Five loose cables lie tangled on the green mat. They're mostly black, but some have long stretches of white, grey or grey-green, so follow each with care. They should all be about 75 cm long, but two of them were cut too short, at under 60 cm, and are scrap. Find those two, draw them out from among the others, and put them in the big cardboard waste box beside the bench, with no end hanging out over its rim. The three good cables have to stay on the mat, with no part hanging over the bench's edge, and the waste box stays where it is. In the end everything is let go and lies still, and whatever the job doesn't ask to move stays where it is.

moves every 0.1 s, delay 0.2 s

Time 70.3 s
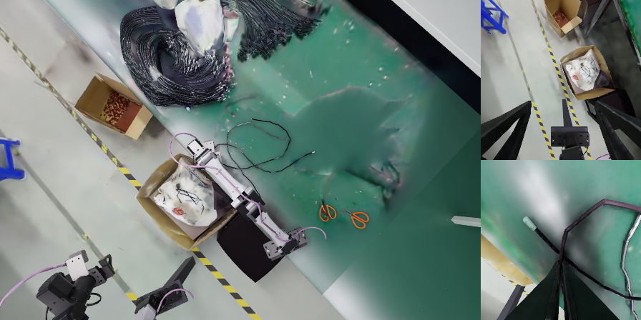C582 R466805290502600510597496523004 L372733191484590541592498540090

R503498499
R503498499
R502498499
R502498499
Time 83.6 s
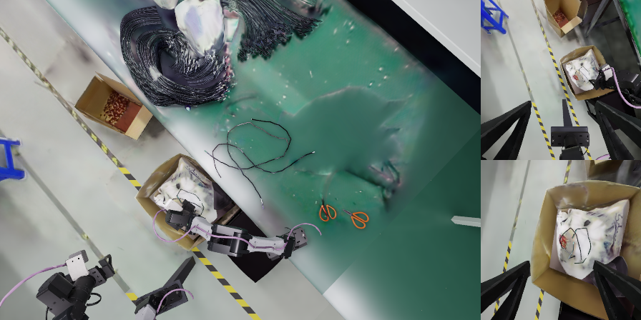C582 R418825228450586513555520581089 L372733191484590541592498540090

R509480502
R507485503
R504487503
R502486504
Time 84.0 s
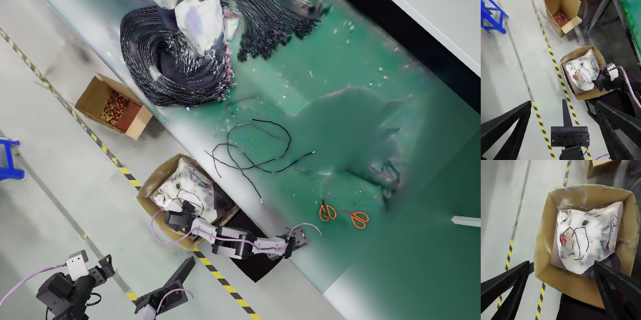C582 R420819227452587512556520581089 L372733191484590541592498540090

R501485504
R500484504
R500486504
R499490504
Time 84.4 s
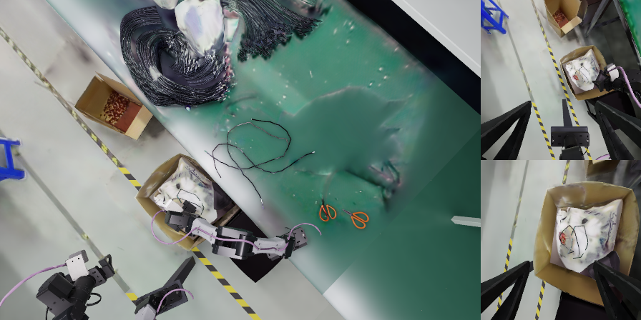C582 R421818227453587512556519581089 L372733191484590541592498540090

R500496502
R502502500
R502503499
R501502499
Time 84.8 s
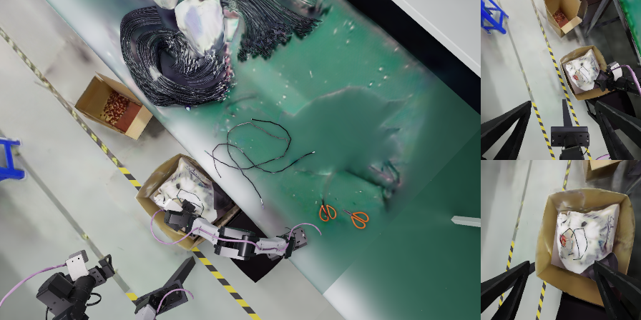C582 R421815228451586513556520581089 L372733191484590541592498540090

hold
hold
hold
hold
